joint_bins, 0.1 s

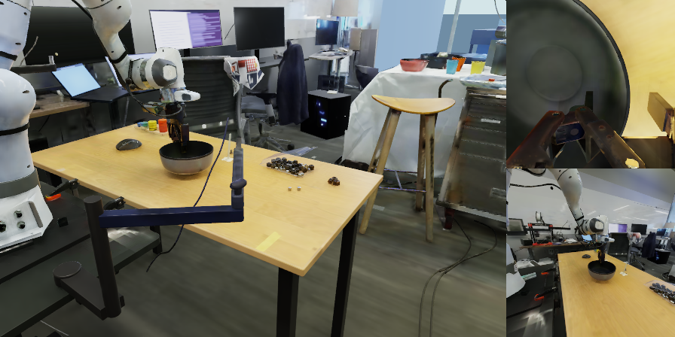R joints 4 22 -3 -124 -12 142 31, 543 -7 52, -7 -14 -99, 34 93 -15, 56. Camera -316 -940 501, 75 53 -39, 58 -81 0

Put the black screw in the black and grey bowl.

128 128 128 128 128 128 128 172
